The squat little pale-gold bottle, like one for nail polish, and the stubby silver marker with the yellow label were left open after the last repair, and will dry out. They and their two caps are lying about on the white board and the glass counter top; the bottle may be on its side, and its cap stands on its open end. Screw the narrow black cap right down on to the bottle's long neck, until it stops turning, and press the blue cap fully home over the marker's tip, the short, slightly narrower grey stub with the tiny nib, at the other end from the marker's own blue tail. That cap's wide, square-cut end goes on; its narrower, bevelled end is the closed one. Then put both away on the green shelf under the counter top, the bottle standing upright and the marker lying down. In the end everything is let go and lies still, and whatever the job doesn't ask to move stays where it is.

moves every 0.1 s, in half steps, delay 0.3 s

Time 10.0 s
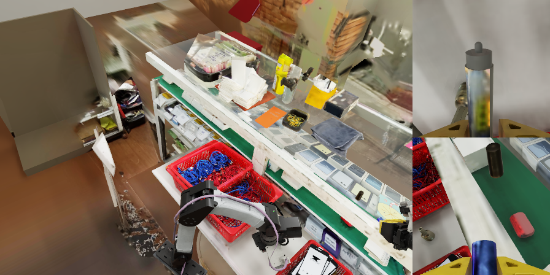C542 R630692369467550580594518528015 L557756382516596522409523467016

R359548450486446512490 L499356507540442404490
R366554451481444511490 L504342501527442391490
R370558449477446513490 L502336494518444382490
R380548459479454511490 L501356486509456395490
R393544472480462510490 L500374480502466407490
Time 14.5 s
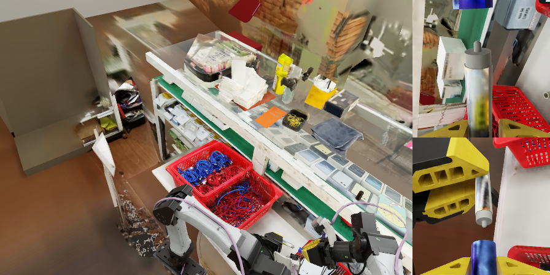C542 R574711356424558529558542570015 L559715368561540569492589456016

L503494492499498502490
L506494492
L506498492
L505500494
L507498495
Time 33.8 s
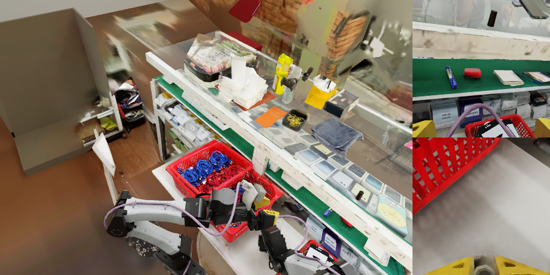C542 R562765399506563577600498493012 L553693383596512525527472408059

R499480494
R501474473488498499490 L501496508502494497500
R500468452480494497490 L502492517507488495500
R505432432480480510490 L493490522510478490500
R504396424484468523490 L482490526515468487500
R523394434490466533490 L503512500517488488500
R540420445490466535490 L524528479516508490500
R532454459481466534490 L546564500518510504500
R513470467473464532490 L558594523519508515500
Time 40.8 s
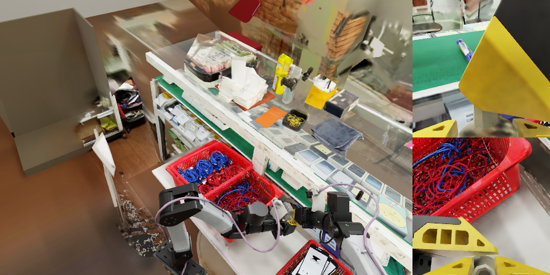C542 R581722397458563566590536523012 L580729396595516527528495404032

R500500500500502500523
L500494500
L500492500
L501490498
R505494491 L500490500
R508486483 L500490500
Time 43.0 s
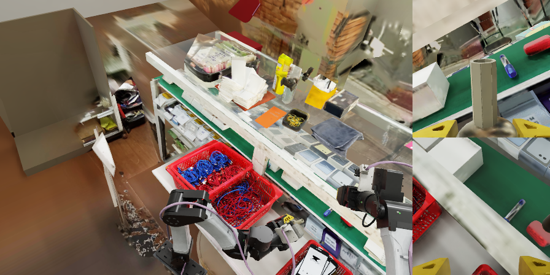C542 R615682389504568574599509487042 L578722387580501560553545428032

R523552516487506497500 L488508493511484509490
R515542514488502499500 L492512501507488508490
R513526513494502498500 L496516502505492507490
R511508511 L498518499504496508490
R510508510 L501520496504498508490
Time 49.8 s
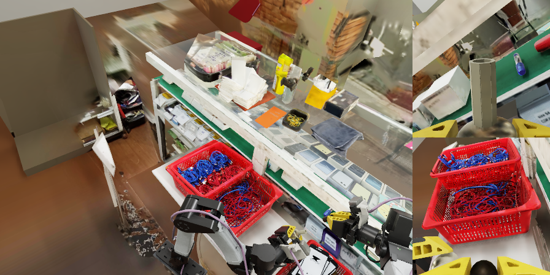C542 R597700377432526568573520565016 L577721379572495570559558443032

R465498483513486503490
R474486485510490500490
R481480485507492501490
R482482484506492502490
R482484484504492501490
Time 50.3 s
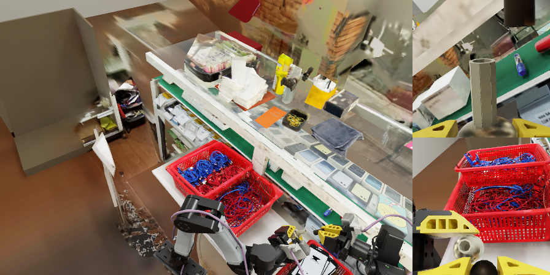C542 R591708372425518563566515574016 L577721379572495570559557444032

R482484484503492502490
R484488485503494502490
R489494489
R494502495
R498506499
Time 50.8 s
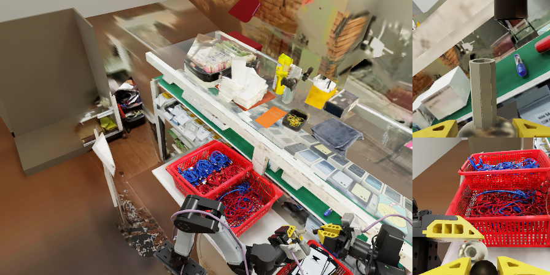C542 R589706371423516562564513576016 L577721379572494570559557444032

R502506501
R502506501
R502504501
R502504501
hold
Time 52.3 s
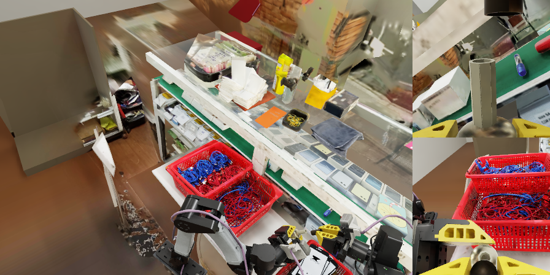C542 R587705370422514560562513577016 L577721379572494570559557444032

R499508514496504499490
R501508511
R503506510
R504504508
R504502508
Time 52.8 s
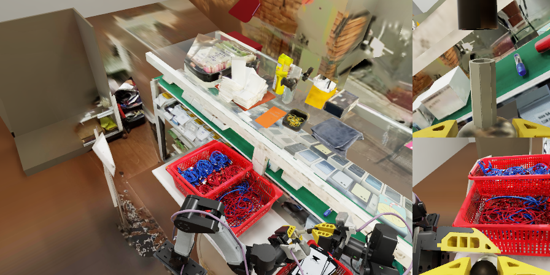C542 R585704371421514560561513578016 L577721379572495570559557444032

R504504508
R502502507
R502500504
R500496503
R502494501
R500494500
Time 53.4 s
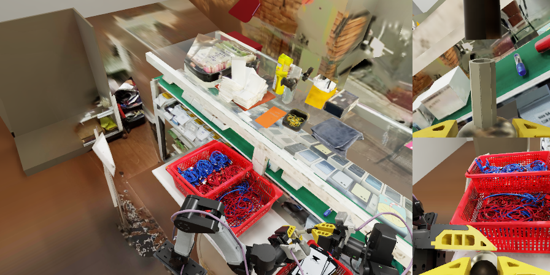C542 R585706372422515561562514577016 L577721379572495570559558444032

R500494500
hold
hold
hold
hold
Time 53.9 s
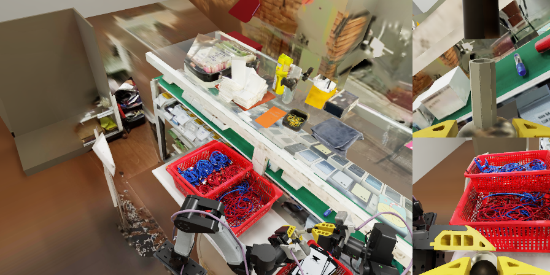C542 R585705372422516561563515577016 L577721379572495570559557444032

hold
R499502502
R496506502
R496508502
R495512503
R496516505
R495520506
R493524505
R495528503
R495528503
R495528503
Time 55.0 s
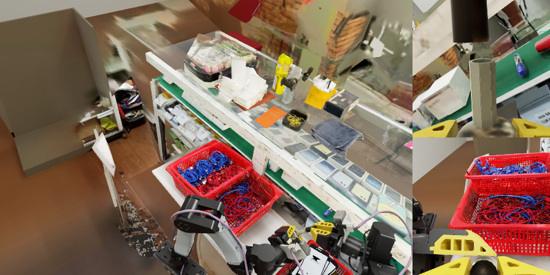C542 R584705373422515560562513577016 L577721379572495570559557444032

R491530505
R489530504
R488532506 L502498497
R489530504 L502498497
R489528504
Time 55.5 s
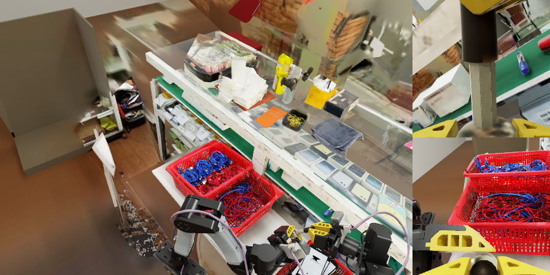C542 R583708373422515561563513577016 L576721380570495571560557444032

R490526503
R493520502
R497514500
R498512499
R498512499
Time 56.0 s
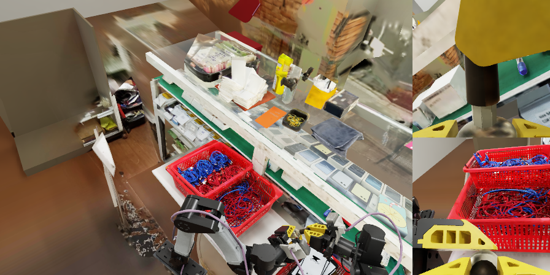C542 R581711374422516561563514577016 L577721379571495570560557444032

R498512499
R500510500
R500506500
R500504500
R500504500
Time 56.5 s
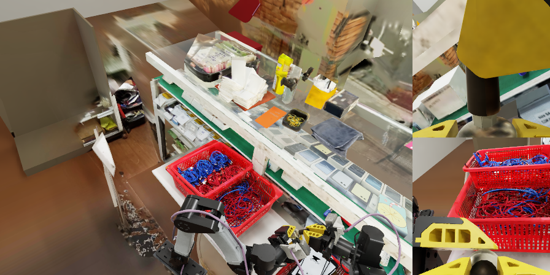C542 R580712374422516561563514577016 L577721379571495570559557444032

hold
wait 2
R500504500492500491509
R500504500487498485500
R501502498477496472500
R502504497467494461500
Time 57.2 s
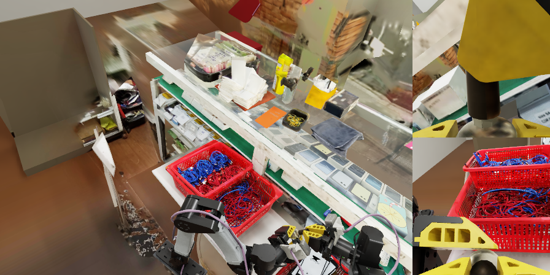C542 R580713375422516561563514577016 L577721379572495570559558444032

R503510492461494452500
R505516487459494448500 L502504494
R508522481456494445500 L504506488503506505490
R507522478458492444500 L505506487503506505490
R510518477458492444500 L505506487503506505490
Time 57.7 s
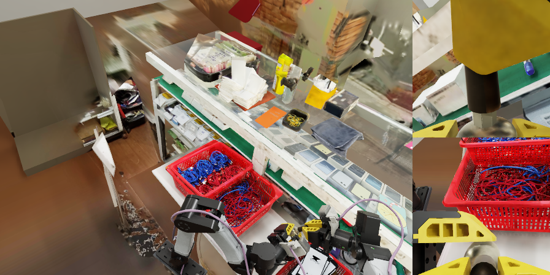C542 R580711377425538554562514577016 L576720381569494573563555445032

R513516477458492444500 L504506488502506504490
R513512477464492452500 L505506491502506504490
R514510478471492459500 L505504491502504504490
R513506480480494474500 L503502492
R510504485490496484500 L502500497
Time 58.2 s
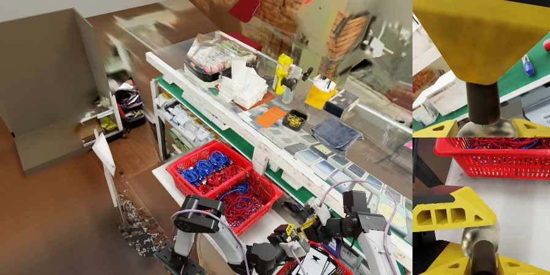C542 R580713376440572536563514576016 L576721381569494572562556445032

R507500491496498492500
R505496494 L499496504
R502494497 L496494505498498496490
R502494497 L496494505497496495490
R501494498 L495494506497496495490
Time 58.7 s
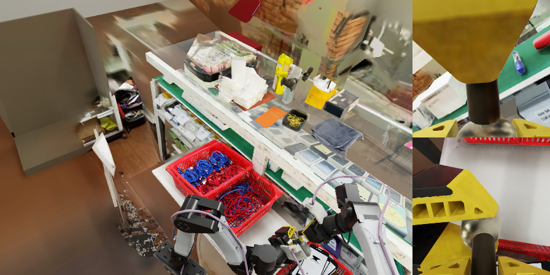C542 R581715374450582526563515576016 L577722379572496570558559444032

R501494498 L495494506497496495490
R500496500 L495494506498496496490
R500496500 L495496506498496496490
L495496506
L495496506
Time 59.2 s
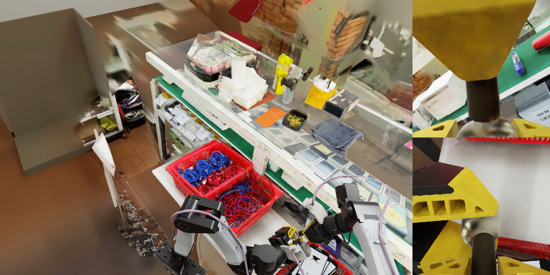C542 R581715373451583526563513577016 L577722379572496569558559444032

L495498506
L496500505
L496500505
R495508503513476493490 L500490500497504495490
R488516506527450485490 L504480495493510492490
R489516504537432478485 L504480495491514493490
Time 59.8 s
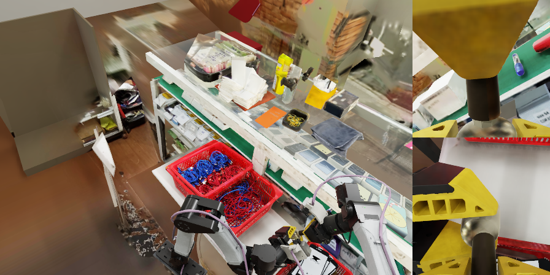C542 R581714373451583526563513577016 L577721379572495569558558443032

R492516504544422476485 L505482497491514495490
R493516502545418475485 L507482495489518494490
R496516499547414473490 L508482493488518496490
R496518499533436480490 L509482492489518494490
R496518499520460488490 L509484492492514494490
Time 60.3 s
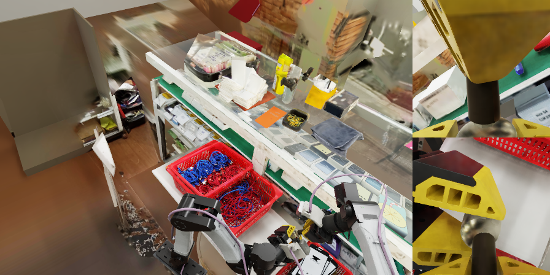C542 R580714374450583526537492593016 L577721379573497568557557441032

R498518499500492497490 L508484493493510492490
R500518497486512505490 L508488493496508492490
R500518497465548516490 L508488493496508492490
R498518499446578526490 L506488492498506493490
R498516499433600534490 L505488494498504493490
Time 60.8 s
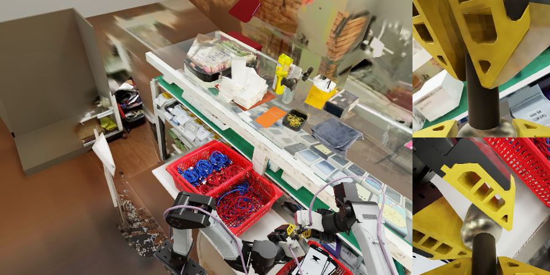C542 R580714374450582527507473596015 L577720379575499566555556438032

R498516499426612539490 L504488495501502493490
R499516502424618539490 L504488495501500493490
R499518502421620540490 L504488495502498494490
R499518502420622541490 L502488497502498494490
R499520502420622541490 L502490497502496494490
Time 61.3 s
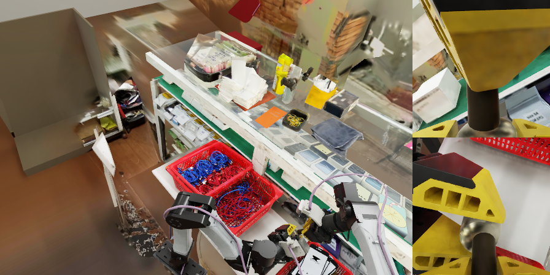C542 R580714374451583527553504585015 L577720379576499564554555436032

R500522503418624543490 L502494497502496494490
R500524503418624543490 L501494498501494496490
R499524502414630545490 L500494497501494496490
R497524500412636548490 L498492499503494500490
R497524500409638548490 L500494500503494500490
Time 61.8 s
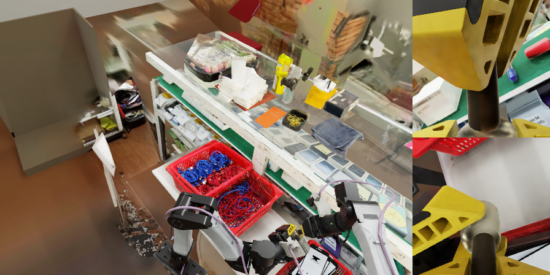C542 R580713374452583527587542526016 L578720379576497565556554437032

R497524500409638548490 L502494501503494500490
R497526500408640550490 L502494501504494501490
R497526498408642550490 L502496501504494501490
R497526498408640550490 L503498500
R497526495405642550490 L503498500503498500490
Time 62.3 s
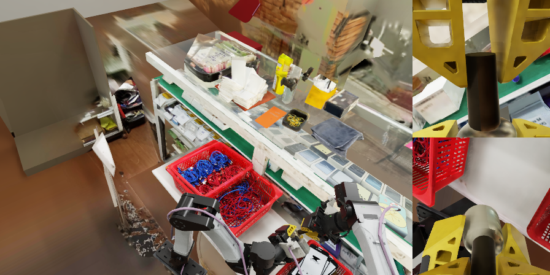C542 R580713374452583527567555449016 L577719378574495567558554439032

R495526493405642550490 L504500498
R493526492405642550490 L502500497501500498490
R496522492425610540490 L500510500503498502490
R499518494447580529490 L498518503502496507490
R501512496466552521490 L494528508504494511490
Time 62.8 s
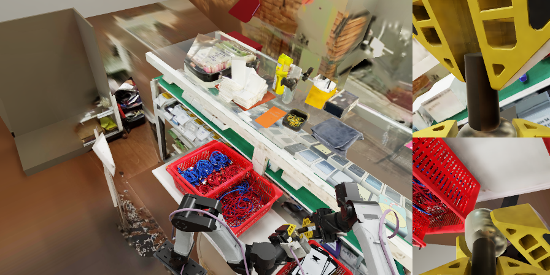C542 R580713374452583526501531405016 L577719379572494569560555442032

R499508494478536516490 L490536513505490517490
R499508494482528514490 L491536511505492517490
R499508494484524510490 L491536511505492517490
R499506494486522512490 L491536511505492517490
R499506494486522512490 L491536511505492517490
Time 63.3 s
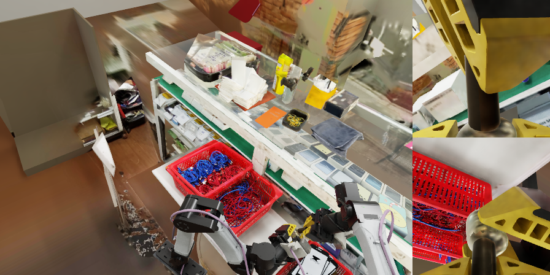C542 R580713374451583526468511406016 L577719379571493570561555443032

R499508494486520512490 L491536511505492517490
R499508494486520512490 L491536511505492517490
R499504494487518510490 L491534511503494515490
R498502496488516509490 L491528508505494514490
R498498496489514507490 L491526508503496512490
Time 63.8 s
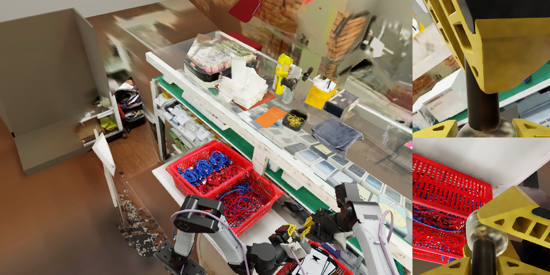C542 R580714374451583526466509406016 L577719379571493570561555443032

R498498496493510505490 L491524508503496512490
R498496496495506503490 L492524507503496512490
R498496496498504503490 L492522507503496510490
R498494496 L491520508503496510490
R498494496 L492520507503496510490
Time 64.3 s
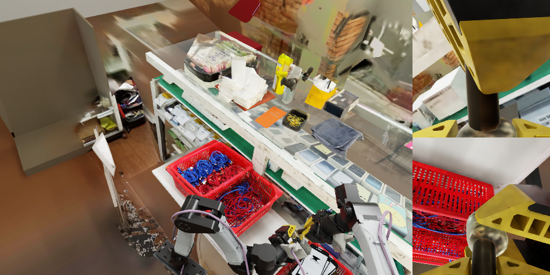C542 R580715374451583526460505408016 L577720379571494570561556444032

R498492496 L494518508503496510490
R500492497 L494516508503496510490
R498492499 L494516508504496508490
R498492499 L492514507502496507490
R500492500 L493514505502496507490
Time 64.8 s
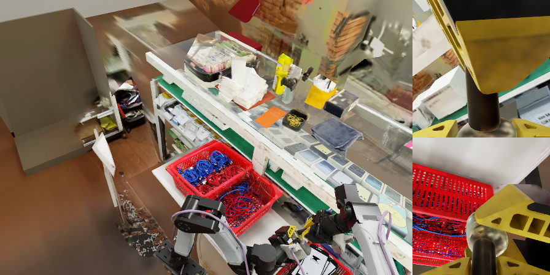C542 R580715374451583525459503409016 L577721379571495570560557444032

R500492500 L496514505502496507490
R500492500 L496514505502496507490
R502492501 L496514505502496507490
R500492500 L496514505502496507490
R500492500 L496514505502498507490
R500492500 L496514505502496507490
R500492500 L496514505502496507490
R500492500 L496514505502496507490
R500492500 L496514505502496507490
R500492500503500500517 L496512505501496506490
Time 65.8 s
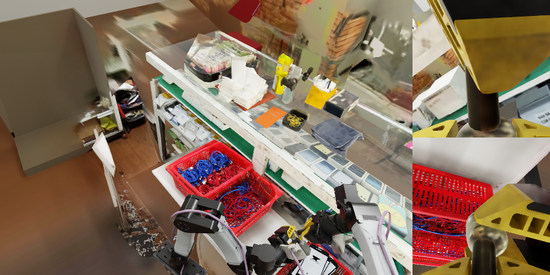C542 R580715374450583525458502409016 L577721379571495570560557444032

R502494501503500500517 L496512505502496507490
R502494501503498500514 L496512505501496506490
R504510501502492494500 L512478494495506486490
R505530504496490492500 L519458489491510475490
R506536505497490490500 L520456488490510474490
R512526501497488490500 L519458489491510475490
R517512498497488490500 L515464491492508478490
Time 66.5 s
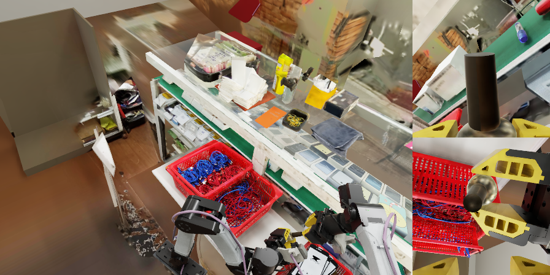C542 R579710373448580529454502411031 L574729381567501574554569451032

R529484489501490493500 L507476495494506485490
R541452484503490492500 L501486498496502492490
R537448486511490493500 L516494512482508478490
R525462491511488493500 L530500523467512464490
R505494484504488495500 L545510556455516454490
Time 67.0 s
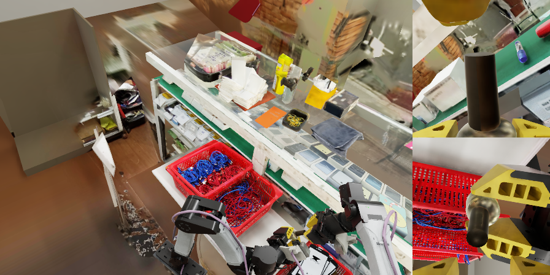C542 R582710373449582527454500411031 L576724380570497572558562447032

R498506483501488496500 L553524575450520453490
R496512489500488497500 L558540591448520456490
R495514491500488497500 L561546594448520456490
R494510495500488497500 L556542584456518463490
R492512497500488497500 L548538578464514472490
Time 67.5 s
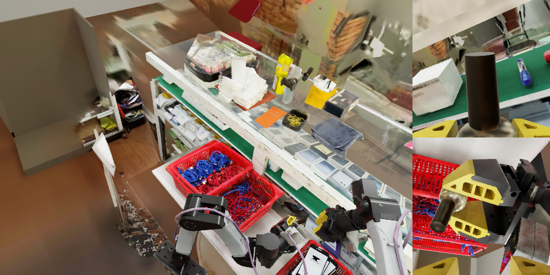C542 R586704372450582529453503412031 L581724392571496570567534434032

R493510499502488497500 L540530556476510482490
R493510499502488497500 L538524540485506490490
R494510501502490497500 L527520514492506497490
R496510499502490497500 L517520498496506502490
R496510499501490498500 L507522495498504506490
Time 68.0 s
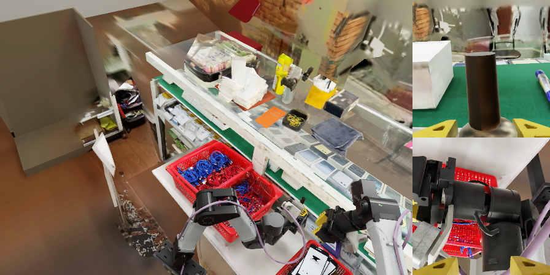C542 R586704371450582528453502411031 L590730412572497569569503428032

R494510498500490497500 L504522495498502506490
R496508499502490497500 L502522497499500507490
R497508500501492498500 L502522497499500507490
R497506500 L501520498499500507490
L501516498
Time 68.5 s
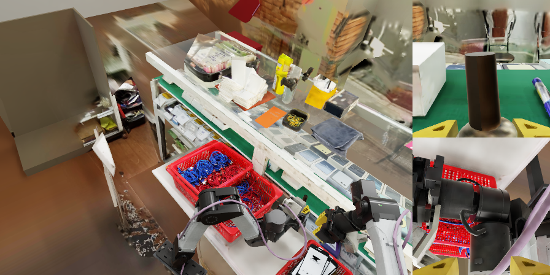C542 R586705371450582527455502411031 L592730414574496567567499426032

L500510500
L498508499
L498506499
L498504499
L498504499
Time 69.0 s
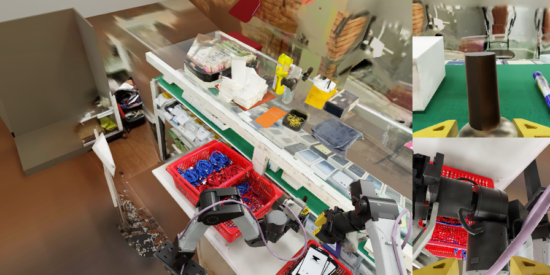C542 R586706371450583526458503409031 L592732414574498567567500426032

hold
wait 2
L514504511
L527508524
L542510538
L550510547
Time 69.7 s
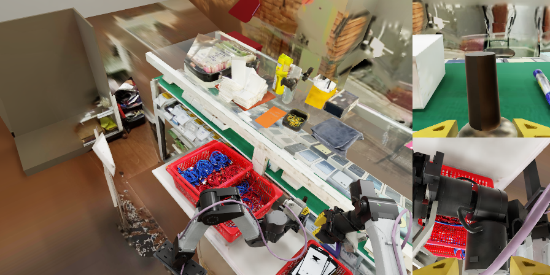C542 R586706371450583526458503409031 L592733414574499567567500426032

L547508550
L544508545
L538506535
L533504529
L527500524
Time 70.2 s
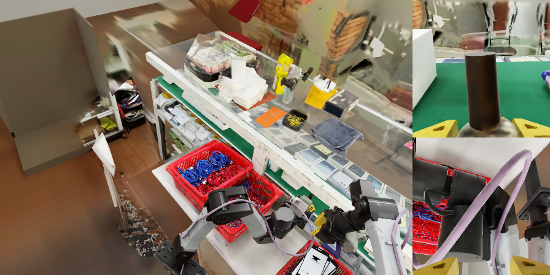C542 R586706371450583526458503409031 L600737420574500568568501426032

L523498523
L515500520
L510500516
L506502512
L503502512
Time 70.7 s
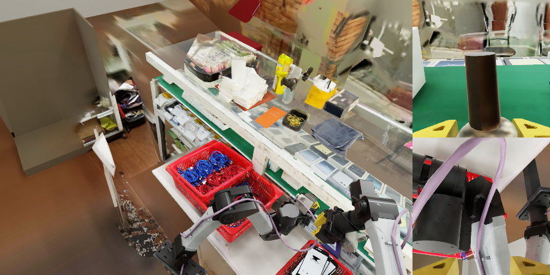C542 R586706371450582526458503409031 L606738424574499567567501426032

L503502512
L501502511
L501502511
L503502510
L499504507
L499504504
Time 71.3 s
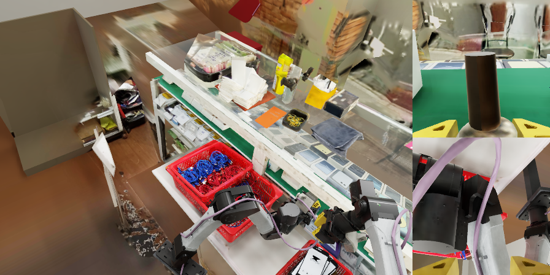C542 R586706371450582526458503409031 L607738425575499567567500425032

L499506502
L499506502
L499506502
L499506502
L499506502
L499506502
L499506502
L500506500
L500506500
L500502500
